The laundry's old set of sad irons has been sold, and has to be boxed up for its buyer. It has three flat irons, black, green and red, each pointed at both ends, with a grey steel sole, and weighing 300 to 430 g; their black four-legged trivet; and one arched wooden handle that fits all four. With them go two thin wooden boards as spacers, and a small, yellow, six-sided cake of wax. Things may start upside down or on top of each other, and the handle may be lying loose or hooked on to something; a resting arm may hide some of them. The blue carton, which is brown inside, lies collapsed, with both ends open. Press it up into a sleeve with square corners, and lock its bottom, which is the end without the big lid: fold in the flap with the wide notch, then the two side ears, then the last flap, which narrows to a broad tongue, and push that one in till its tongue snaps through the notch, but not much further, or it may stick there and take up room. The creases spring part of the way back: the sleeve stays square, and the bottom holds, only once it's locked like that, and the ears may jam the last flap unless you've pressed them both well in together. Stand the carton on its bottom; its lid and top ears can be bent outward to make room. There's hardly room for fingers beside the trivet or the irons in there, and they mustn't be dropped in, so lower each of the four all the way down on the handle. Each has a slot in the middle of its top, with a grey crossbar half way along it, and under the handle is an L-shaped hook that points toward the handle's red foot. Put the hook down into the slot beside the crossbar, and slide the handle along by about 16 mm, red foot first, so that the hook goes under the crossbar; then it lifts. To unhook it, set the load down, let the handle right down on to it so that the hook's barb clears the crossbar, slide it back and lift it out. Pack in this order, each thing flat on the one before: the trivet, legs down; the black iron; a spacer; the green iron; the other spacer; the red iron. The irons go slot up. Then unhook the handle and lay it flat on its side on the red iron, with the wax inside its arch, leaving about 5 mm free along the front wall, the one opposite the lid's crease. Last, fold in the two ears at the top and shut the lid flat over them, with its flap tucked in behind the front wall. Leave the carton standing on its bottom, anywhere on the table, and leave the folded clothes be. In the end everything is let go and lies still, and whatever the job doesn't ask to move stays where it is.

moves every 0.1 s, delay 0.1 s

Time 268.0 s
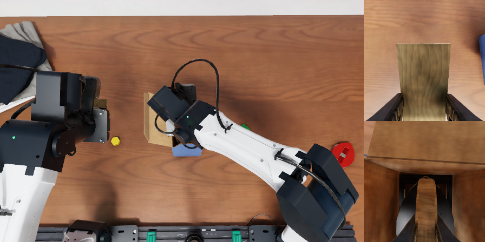C570 R503680317500591542600498506016 L452643304502589546600500496037

R497500502
R498500500
R498500500
hold
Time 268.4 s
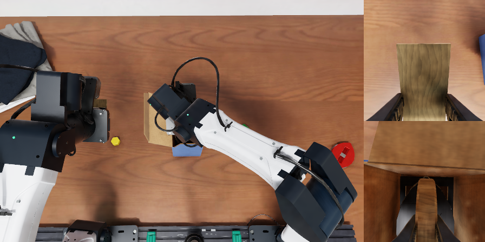C570 R502680318499591541600498506016 L452643304502589546600500496037

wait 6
R499491500501500502490
R498482501504500504490
R498481501504500504490
R500480501504500504490
R500480501504500504490
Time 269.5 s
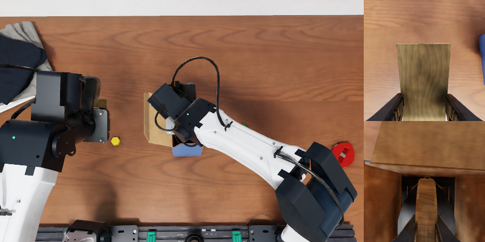C570 R502680318498591541600499507016 L452643304502589546600500496037

R500481501504500503490
R499476499503500502490
R498471496502500501490
R498468496500500500490
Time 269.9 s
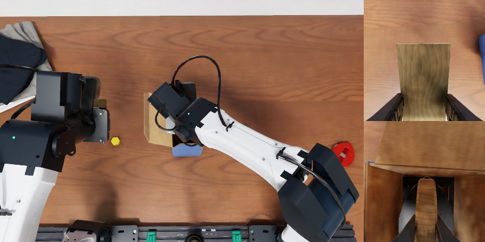C570 R502677318498591541600500507016 L452643304502589546600500496037

R499471494499500499490
R501466496 L515498502497501499500
R503459498 L529496504494503498500
R503452500 L538494505491502496500
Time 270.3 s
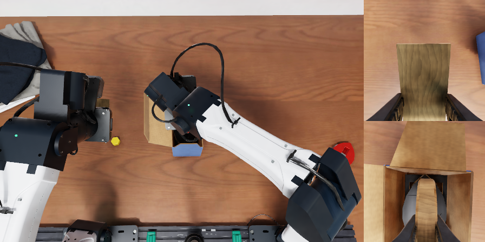C570 R502668317500592539600498507016 L455643304504589545600499493037

R503462501503501502490 L525495504494499497500
R516471498503501502490 L526496504494497498500
R532480493 L531497503493497498500
R545481491500502499490 L538498506492498498500
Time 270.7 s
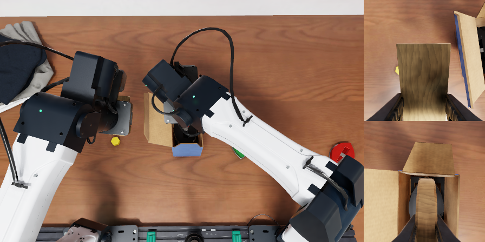C570 R503657318497591541600500506016 L466641305508593537599496488037

R538489490499501497490 L525500505494496499500
R537499488498501497490 L525501505494495500500
R541509486497501496490 L528502504493495501500
R547511485497502496490 L536504506493495501500
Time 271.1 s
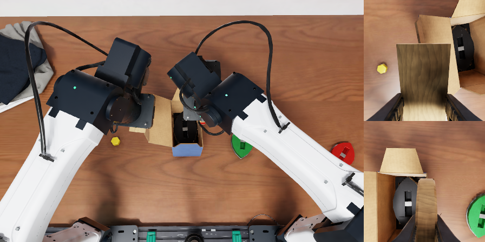C570 R515652316498591542600501503016 L478641307510595529599494487037

R537506489 L525505505494495501500
R534510489499501498490 L523510504494493502500
R536518488499501498490 L524514504494492503500
R543524486498502497490 L530520505493492503500
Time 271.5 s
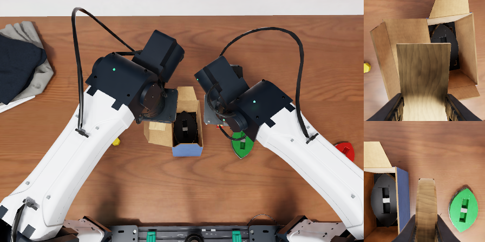C570 R526653315499591542600501499016 L489643309509597522599494489037

R534519487498501497490 L520517503494492503500
R531522487498501497490 L515520503495491504500
R531528488498501498490 L515523504496490504500
R538534486497502497490 L518530503494490505500
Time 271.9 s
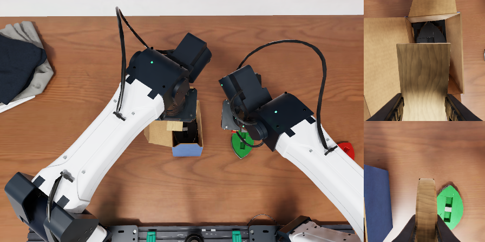C570 R537658313501590543600501495016 L498650310505599516600495494037

R530528486497501497490 L512525503495491504500
R527527486497501497490 L507520504498492503500
R525527487498501498490 L503514504500493502500
R527529486497502498490 L501515502500495502500
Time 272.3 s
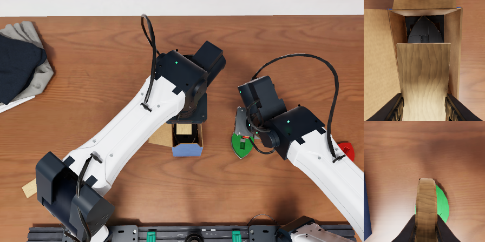C570 R546666312503590543600501491016 L502657310502599511600498500037

R524526486497501498490 L499518500499496503500
R519522487497500498490 L496520498498497504500
R516519488497500498490 L495518497497497505500
R513517488497500498490 L494515497497497505500
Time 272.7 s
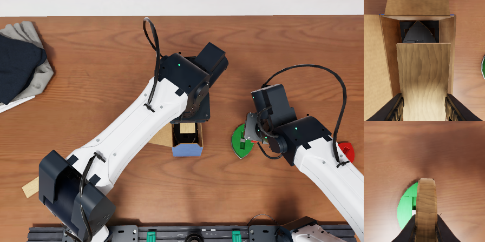C570 R553672310505590542599501488016 L504659312503599513600497502037

R512516489497500498490 L494512497498498504500
R511515489 L494510497498498504500
R511514489 L494510497498498504500
R510514489498500499490 L494510497498498504500
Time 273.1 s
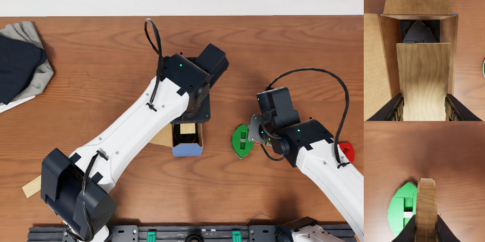C570 R556674310505591542599500487016 L504660312502599512600497503037

R510514489 L495509497498499504500
R508513489497500499490 L496507498499499503500
R506511489497500498490 L497503499
R504509490497499499490
